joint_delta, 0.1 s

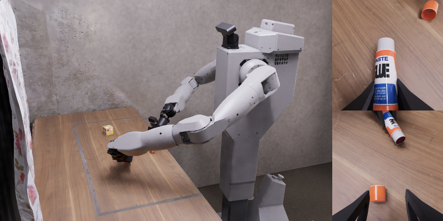R joints -31 -55 62 121 -65 -33 -23, 502 -71 68, 60 49 -64, 64 -77 1, 46. L joints 67 29 -89 -56 36 -13 75, 645 46 30, -34 -68 -65, -90 44 1, 26. Torso joints -252. Base. Camera 758 1629 875, -18 -92 -34, -98 20 0

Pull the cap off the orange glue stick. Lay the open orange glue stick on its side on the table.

R500494501504504502507508 L497498500505500501495474 B500500500
